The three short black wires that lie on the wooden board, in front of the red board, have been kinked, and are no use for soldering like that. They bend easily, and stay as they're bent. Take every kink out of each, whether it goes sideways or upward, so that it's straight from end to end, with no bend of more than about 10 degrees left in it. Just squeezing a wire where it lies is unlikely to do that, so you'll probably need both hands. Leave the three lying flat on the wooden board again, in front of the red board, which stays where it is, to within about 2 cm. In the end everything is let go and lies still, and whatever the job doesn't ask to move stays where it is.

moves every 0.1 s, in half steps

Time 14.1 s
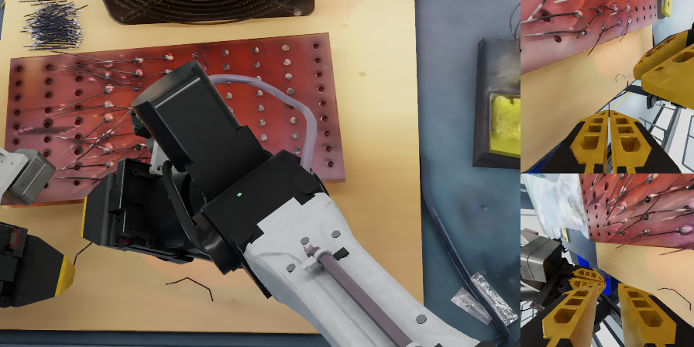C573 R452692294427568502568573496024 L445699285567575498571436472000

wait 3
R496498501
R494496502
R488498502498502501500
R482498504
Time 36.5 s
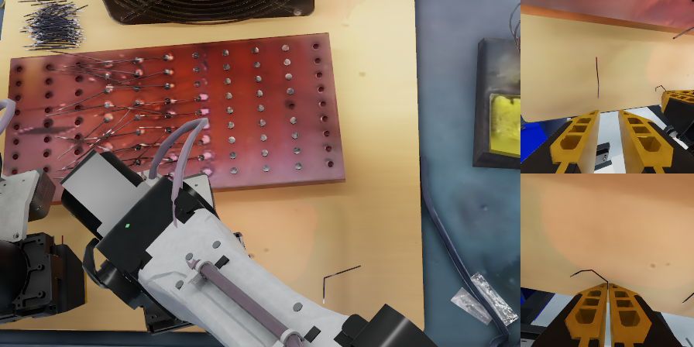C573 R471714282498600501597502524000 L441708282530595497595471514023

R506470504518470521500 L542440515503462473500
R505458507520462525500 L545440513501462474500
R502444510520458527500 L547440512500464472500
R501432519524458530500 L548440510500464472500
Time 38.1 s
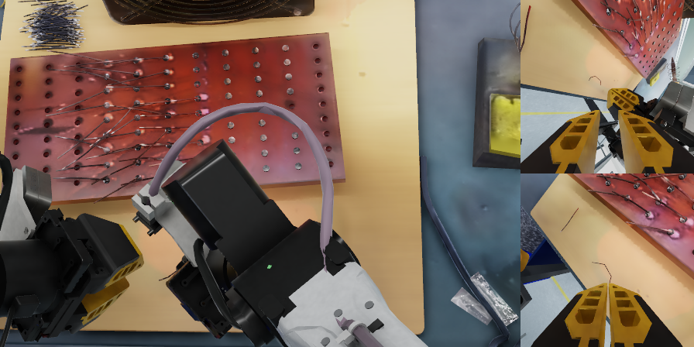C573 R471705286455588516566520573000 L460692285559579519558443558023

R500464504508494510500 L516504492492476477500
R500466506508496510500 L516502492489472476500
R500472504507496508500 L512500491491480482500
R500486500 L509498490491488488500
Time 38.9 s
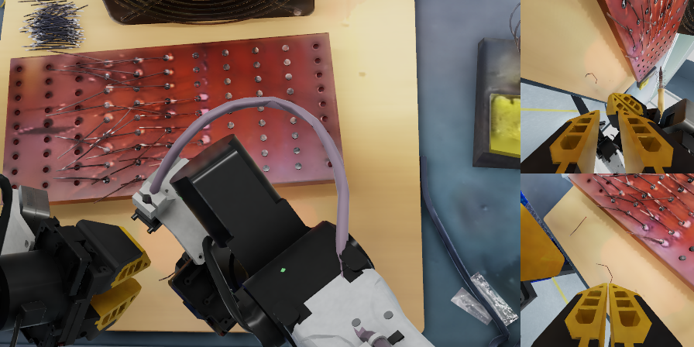C573 R471700287451585518563520575000 L461692285563574524543441568023

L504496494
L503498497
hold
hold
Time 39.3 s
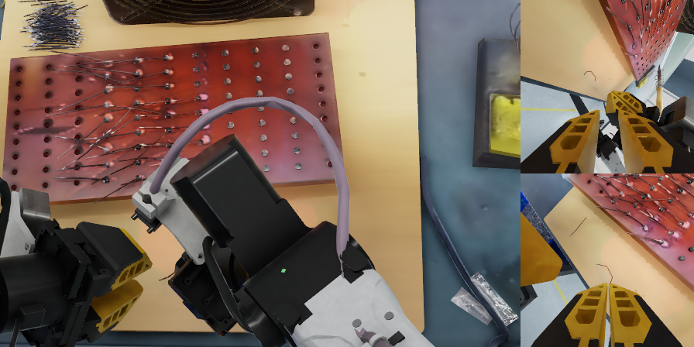C573 R471700287451585518563520575000 L462692284565572524542440568023

hold
R499502498493506488515 L489502500
R496504495487512477515 L477500500
R492510501485518469510 L455502499
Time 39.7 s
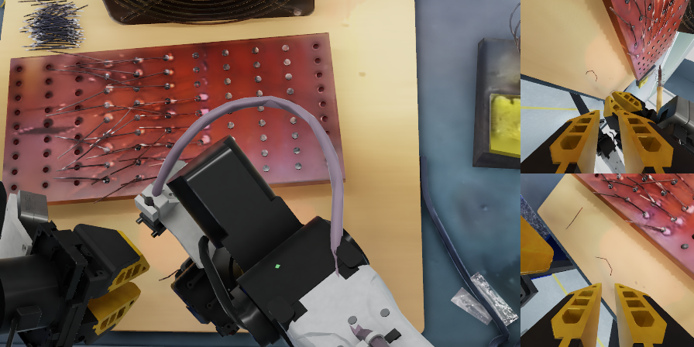C573 R472701285457589514566519573015 L460692283565573523541441569023

R483516511488518468500 L441500502
R488520509490516474500 L453496506507504502500
R493526509490518474500 L463492509509508501500
R493528509490518474500 L466490511509508501500
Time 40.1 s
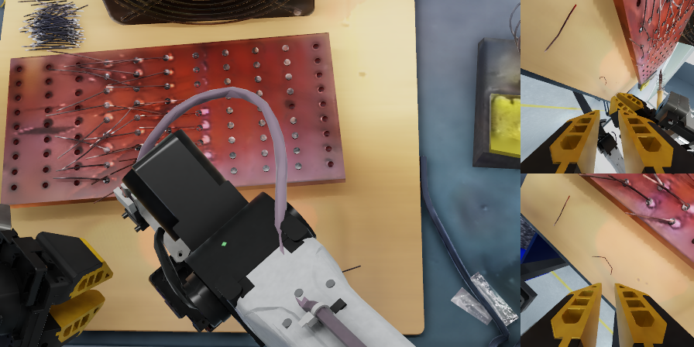C573 R471704285471595510572515567015 L452694282564573522541443571023

R491528510491516476500 L467488514509506501500
R493528509490516474500 L475482520511506500500
R493524509492514473500 L480480520511506500500
R491524510493514475500 L483482519509504501500
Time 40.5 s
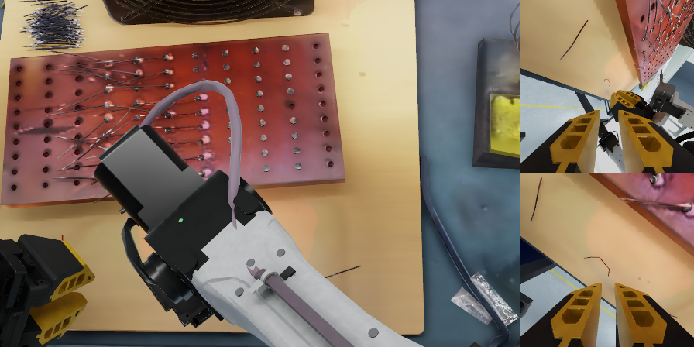C573 R472707285483599504578510562015 L449694282565573522542442570023

R492518507495510481500 L485482518509504501500
R494518507494512477500 L490482519509502501500
R494520507492514471500 L492484518507502502500
R490520508493514475500 L494484517507502502500
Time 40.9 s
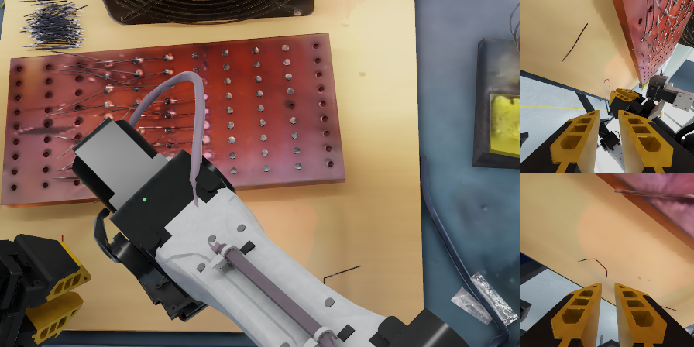C573 R471709285494600499582505557015 L448694282565573522542441569023

R490520508498510484500 L492484518507500502500
R492514507501506491500 L492484518
R493510505502504493500 L494488513
R492510503502502493500 L496494508
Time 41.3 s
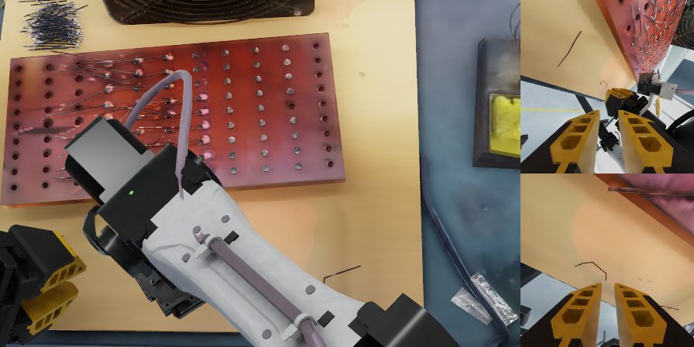C573 R471710286497600499584503555015 L447692284565572524543440567023

R494510502501502491500
R494510502501500491500
R492510503502500493500
R494510502
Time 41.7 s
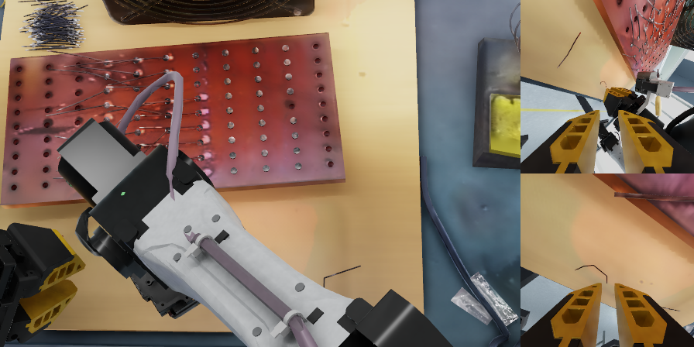C573 R471711286499600499584501555015 L447692284564572524543439567023

R499504503
hold
hold
hold
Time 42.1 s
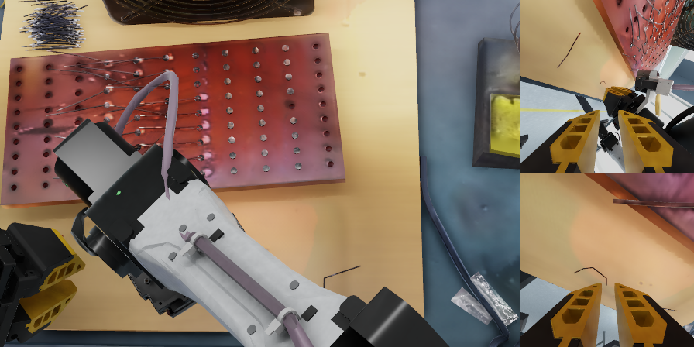C573 R470712286500600500584500555015 L447692284564572524543439567023

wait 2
R499502498
R499504496
R499506496
R499508496
R500510496
R502510495497498499500
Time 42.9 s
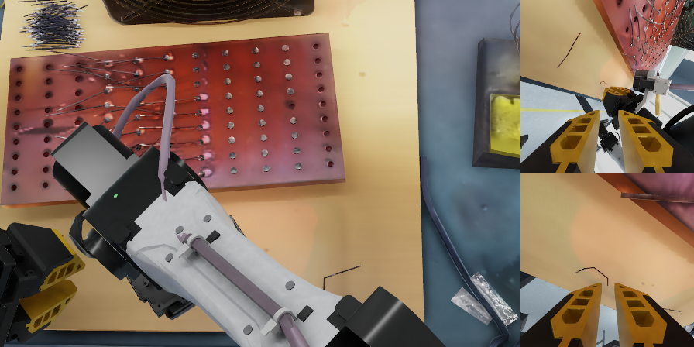C573 R470712286501600500584500555015 L447692284564572524543439567023

R502512495
R501512497
R501512497
R501512497
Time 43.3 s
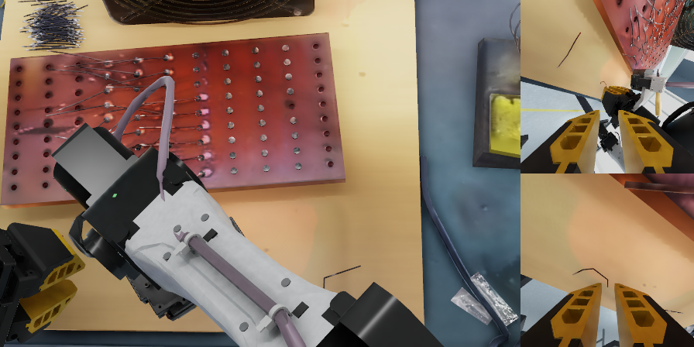C573 R470713286501600499584500555015 L447692284564572524543439567023

R501514497
R501518497
R502518495
R506516493
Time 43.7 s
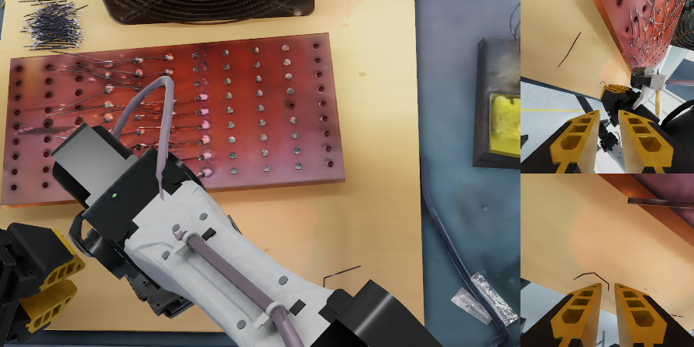C573 R470714286500600500584500555015 L447692284564572524543439567023

R507514491
R507512491
R507512491
R507512491
R505510492
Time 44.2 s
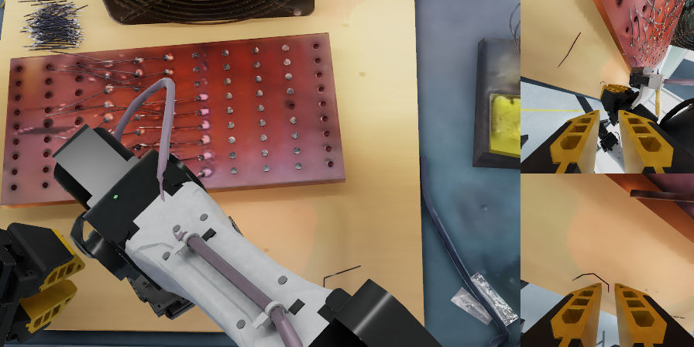C573 R470714286500600500584500555015 L447692284564572524543439567023

R506508493
R506508493
R506508493
R506508493
R506508493
R506508493
R506508493
R506508493
R506508493
R506508493497498499486
R506508493497498499486
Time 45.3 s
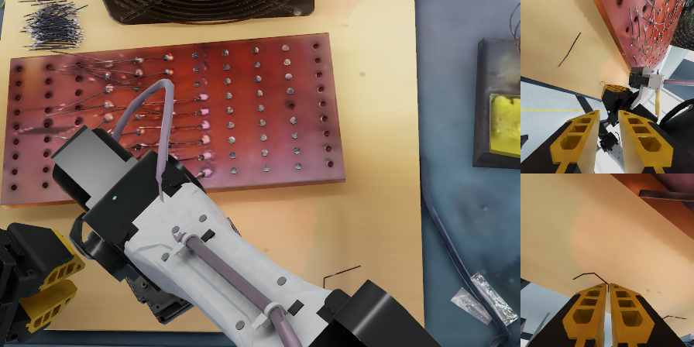C573 R469714286500600499583500555001 L447692284564572524543439567023

R509508495
R509510495
R509508495
R509508495
R509508495
R509508495
R509508495
R509508495
R509502495
R509494495
R509486495
R505476496
R506478498
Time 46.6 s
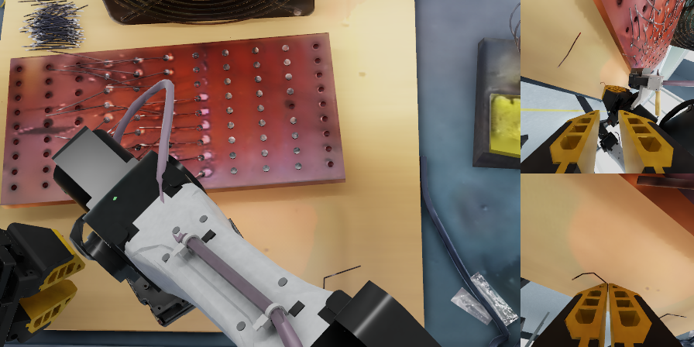C573 R470714285501600499583500555000 L447692284564572524543439567023

R501478502
R498478505
R496478506
R496478506
R496478506
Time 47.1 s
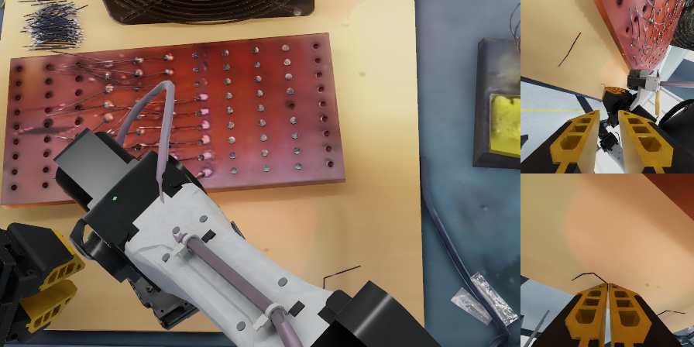C573 R471714284503600497583499555000 L447692284564572524543439567023

R493480509504500505500
R491480510505500507500
R491480510505500507500
R490482508504500505500
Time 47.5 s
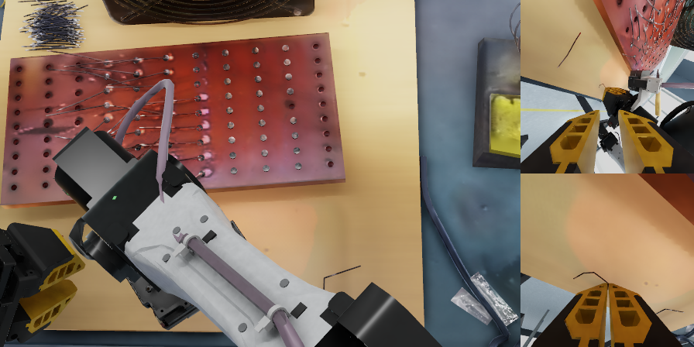C573 R471713285502600498583500556000 L447692284564572524543439567023

R492486507
R497494503
hold
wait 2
R499492498497506514523 L504502499502516506492
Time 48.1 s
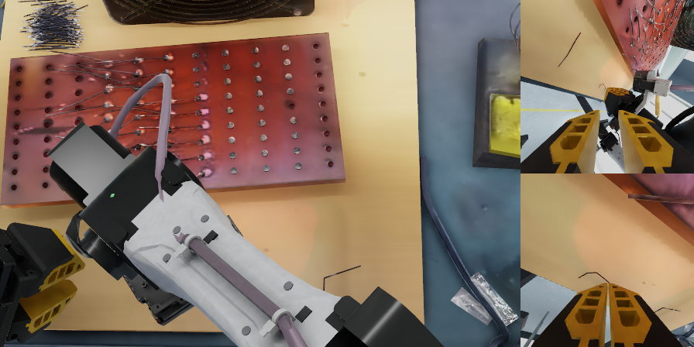C573 R470711286500600499583500556004 L447692284564573524543440567021

R499482498496512529523 L506504498507530512492
R508472493493516539514 L511506500513544519500
R521468488487518541500 L515508501519550523500
R536468482483518540500 L522512501519554523500
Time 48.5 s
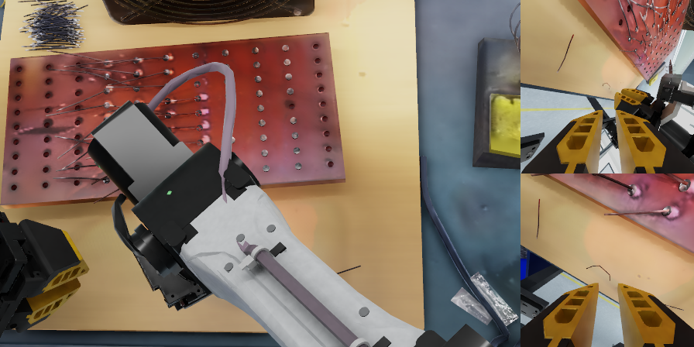C573 R471704287480598500586517549023 L449693284562577515558442557015

R544468482482518543500 L523516498519556523500
R551468481484516544500 L523518498519556523500
R553468481485514546500 L523518498519556523500
R546474479483512547500 L523518498517554524500
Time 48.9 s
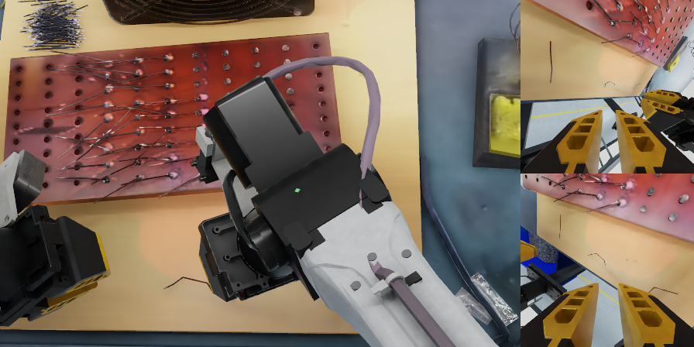C573 R481696286458591500584539537023 L453695284556583505577446535015

R539478479484512549500 L521520499518554525500
R527486480484510549500 L521522499518554525500
R520488480484510550500 L521522499517554524500
R508492482484510550500 L519522499515554524500
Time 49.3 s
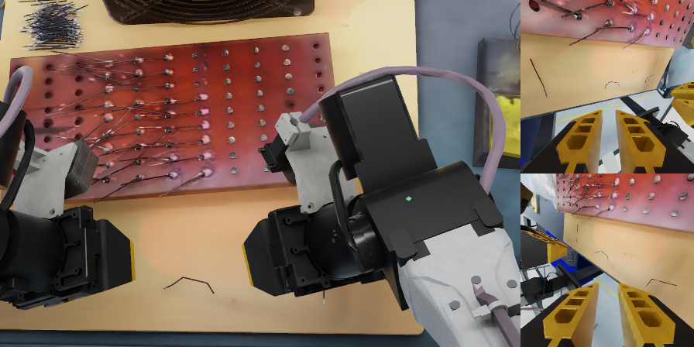C573 R488691286438578502576559527023 L457697284546589498588454510015

R504494482484510550500 L518522498515554524500
R497500480486506537500 L517524500515554524500
R495504481487502524500 L515524499515554524500
R492506484490500514500 L513526500515554524500
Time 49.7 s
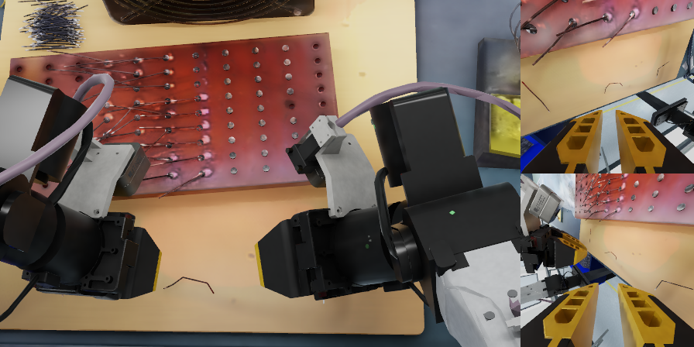C573 R488690285426567503566571524023 L460700285535593494592465484015

R496508489491502510500 L513526500515554524500
R500512489491502505500 L508530499515554524500
R500514489491502505500 L506532500515556524500
R502512493492502503500 L502532499515556524500
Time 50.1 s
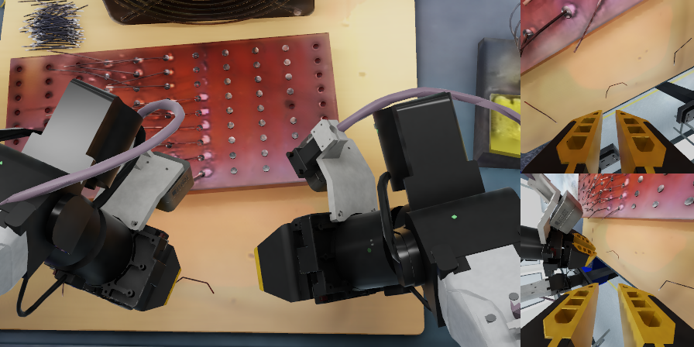C573 R488690284424565502564573523023 L462705284522597492588477459015

R500508496494502502500 L501528502515552524500
R499506498 L500522504513540519500
R500506500 L500520506513540517500
R500504500 L500520506513544519500
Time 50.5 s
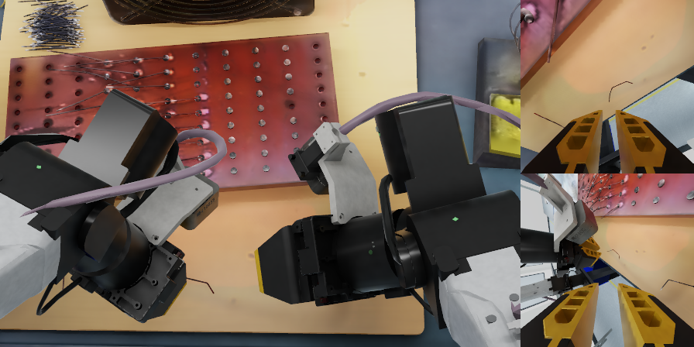C573 R488690284424565501563574521023 L462708283511599493580487441015

R500504500 L502518506512538515500
R500504500 L500516506513542517500
R501504502 L500516504513546519500
R500504500 L501516502510538516500
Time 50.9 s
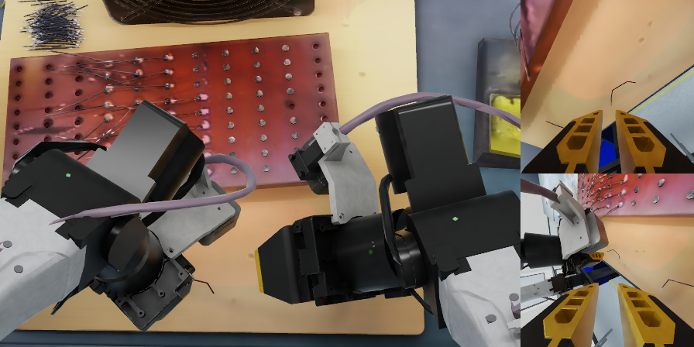C573 R488691284424565501563574521023 L462710284503600497568496427015

R500504500 L499514503508526510500
L499512503505514507500
L499510498502510506500
L500510496500508504500
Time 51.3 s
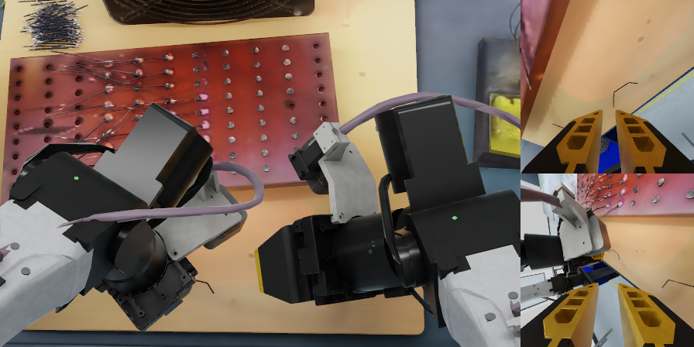C573 R488691284424565501563574521023 L462710285501600500564499423015

L502510495500508504500
L502510495500508504500
L500508496501506502500
L499504498
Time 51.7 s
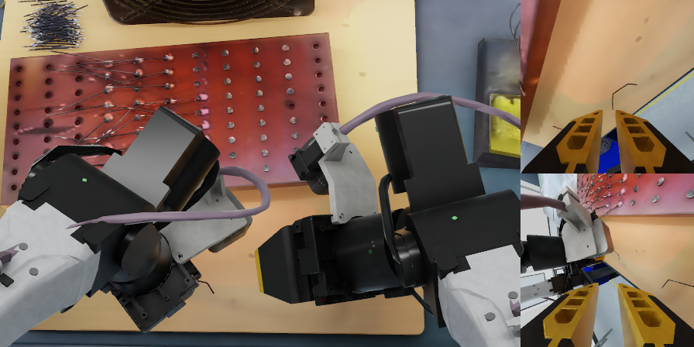C573 R488691284424565501563574521023 L462711285500600500562500421015

L496504495
L495504493
L497504492
L497504492
